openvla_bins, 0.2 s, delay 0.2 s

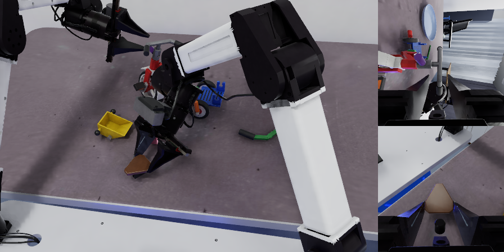R -95 77 688, -51 85 14, -62 -47 62, 50. L -112 -205 782, 94 33 2, 26 -70 -67, 34. Camera 550, -1 -75 -66

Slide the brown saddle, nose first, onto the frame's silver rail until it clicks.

128 128 128 128 128 128 105 133 129 128 128 128 128 99
